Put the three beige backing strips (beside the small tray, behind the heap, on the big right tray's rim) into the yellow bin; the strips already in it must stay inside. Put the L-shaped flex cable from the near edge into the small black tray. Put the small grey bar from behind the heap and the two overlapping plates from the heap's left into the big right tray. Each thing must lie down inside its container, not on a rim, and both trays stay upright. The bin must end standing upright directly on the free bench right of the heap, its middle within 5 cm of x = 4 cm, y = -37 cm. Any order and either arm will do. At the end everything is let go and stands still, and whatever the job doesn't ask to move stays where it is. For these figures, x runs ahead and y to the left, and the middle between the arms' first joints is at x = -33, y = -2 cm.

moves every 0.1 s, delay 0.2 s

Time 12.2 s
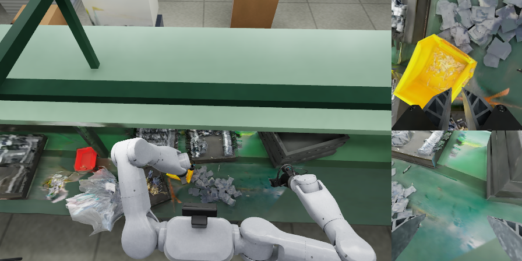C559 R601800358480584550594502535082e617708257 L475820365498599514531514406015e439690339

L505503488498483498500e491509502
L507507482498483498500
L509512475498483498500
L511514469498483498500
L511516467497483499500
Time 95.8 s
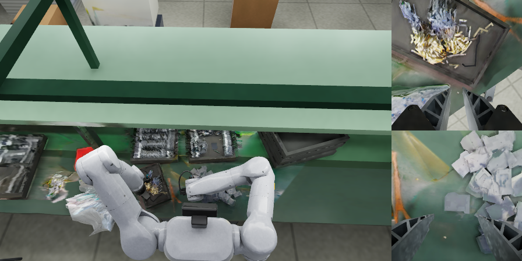C559 R491834348496597525599500514058e564738339 L423822339500600500575500434016e416681324

R500514504
R499513504
R499514504
R499515504
R500512504
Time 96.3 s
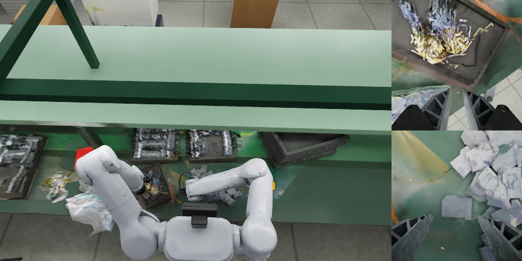C559 R491840350496597525599500514058e563742339 L423822339500600500575500434016e416681324

R500509503
R499508503
R499506502
R500504502
R500503501
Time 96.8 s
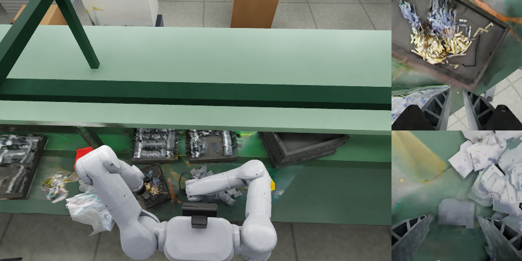C559 R490845351496597525599500514058e561744338 L423822339500600500575500434016e416681324

R500503501
R500502501500500500475
R500502501500500500475
R500502500500500500485
R500500500500500500487
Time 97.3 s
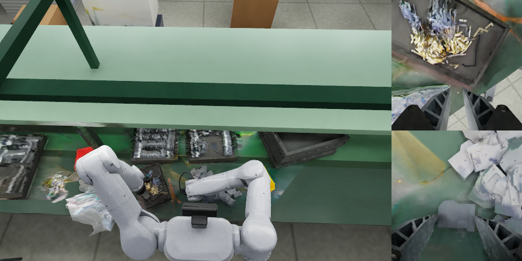C559 R490846351496597526599500514048e561745338 L423822339500600500575500434016e416681324

R501500500500500500487
R501500500500500500487
R501494499
R502488498
R501488500
R501488501
R501486499
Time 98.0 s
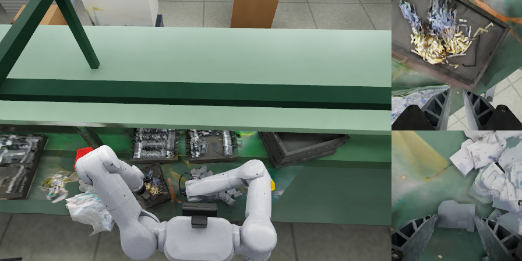C559 R490844350496597525599500515047e562743338 L423822339500600500575500434016e416681324

R501484499
R501484500
R501484500
R501486500
R500492501
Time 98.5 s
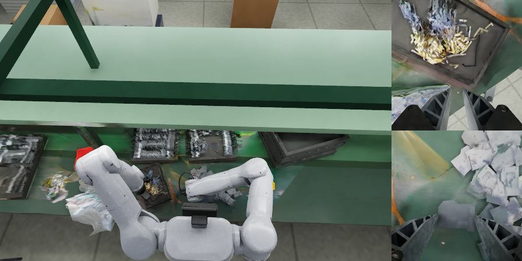C559 R491837348497597525599500515047e563740339 L423822339500600500575500434016e416681324

R500497502
R500498502
R500498502
R500498502
R501499502
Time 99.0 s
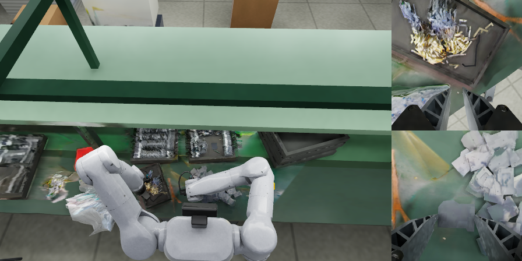C559 R491835348496597525599500515047e564739339 L423822339500600500575500434016e416681324

hold
hold
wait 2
R499500510501500501490e501500500
R497499535504501503490e506500499
R501496570507501505490e512499498
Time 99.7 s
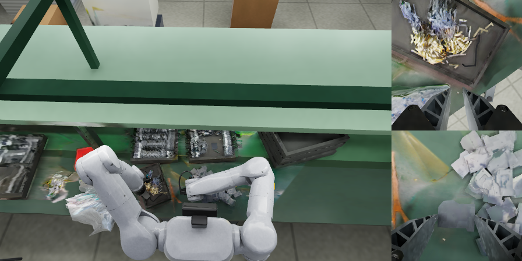C559 R491834349496597526599500515047e565739339 L423822339500600500575500434016e416681324

R512493595509502506490e517498496
R531490609510504505490e521498495
R550486609508505503490e522497494
R565485598506506501490e521497494
R571486580504507499490e519498494
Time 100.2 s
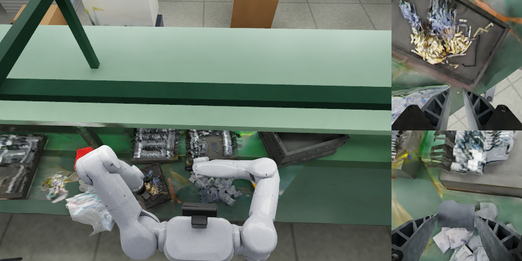C559 R497831388488592538599507516047e571738337 L423822339500600500575500434016e416681324

R564489556502506499490e515498495
R543493532501504500490e510499496
R520498512e504500498
R505500503
hold
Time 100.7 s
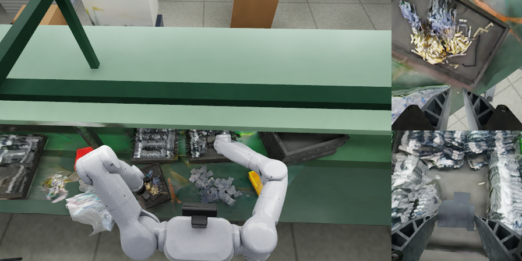C559 R525825417491590543599506509047e578737334 L423822339500600500575500434016e416681324

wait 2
R500506502
R499512505
R498514504
R497514503
R497514504
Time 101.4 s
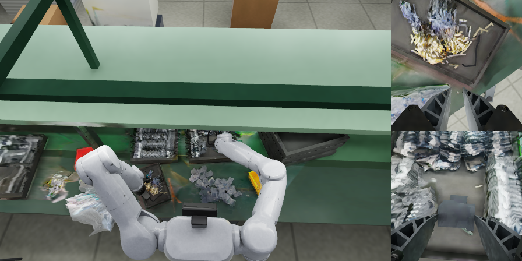C559 R526827419491589544599506508047e577738335 L423822339500600500575500434016e416681324

R496515505
R496515505
R496515504
R496515504
R496515504
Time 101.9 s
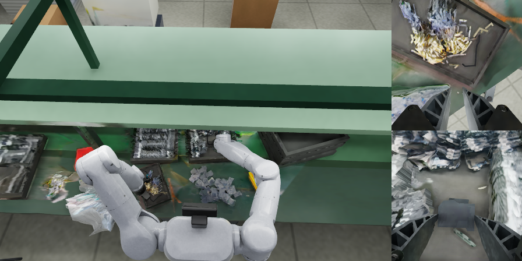C559 R525834422491589544599506508047e572741336 L423822339500600500575500434016e416681324

R497512503
R498507500499500499514
R498503499499500499510
R498501499500500500506
R498501499
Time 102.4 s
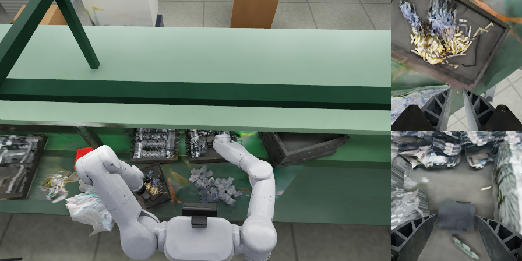C559 R525838424491590543599506508053e567744337 L423822339500600500575500434016e416681324

R499502498
hold
R500495497
R501489495
R501486496
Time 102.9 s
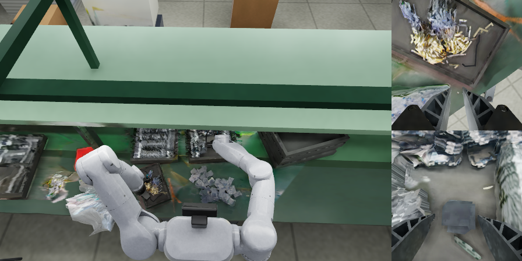C559 R524839424491590543599506508057e567744337 L423822339500600500575500434016e416681324

R502486497
R502486496
R502485495
R502484495
R502485496
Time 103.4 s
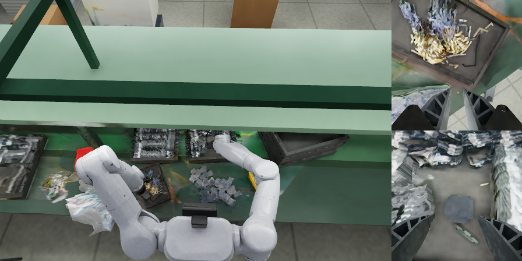C559 R525833420491590543599505508057e572741336 L423822339500600500575500434016e416681324

R502485496
R502485496
R502487497
R501492500
R500497501
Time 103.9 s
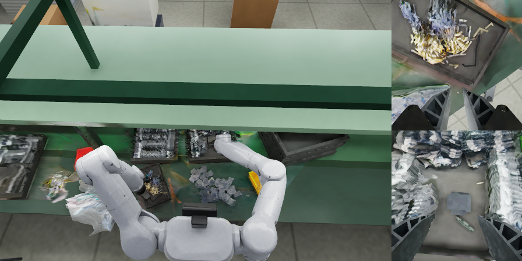C559 R526827417491590543599506508057e577738335 L423822339500600500575500434016e416681324

hold
hold
hold
hold
hold
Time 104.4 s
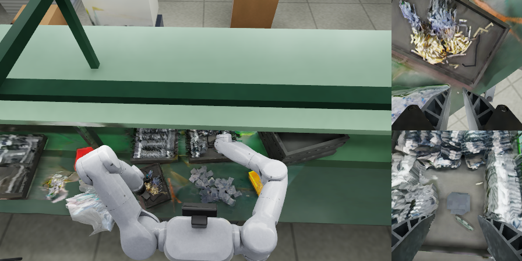C559 R526826417491590543599506508057e578737334 L423822339500600500575500434016e416681324

hold
hold
hold
hold
hold
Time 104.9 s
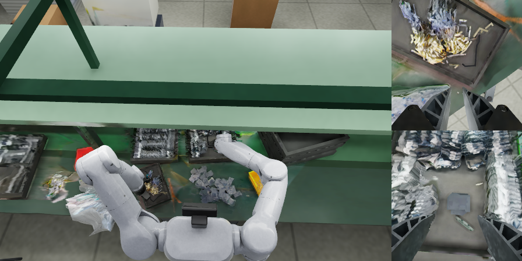C559 R526825418491590543599506508057e578737334 L423822339500600500575500434016e416681324

hold
hold
hold
hold
hold
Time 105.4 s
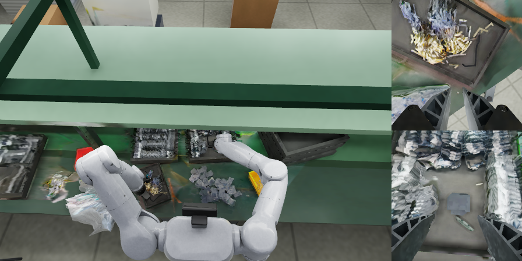C559 R526825418491590543599506508057e578737334 L423822339500600500575500434016e416681324

done
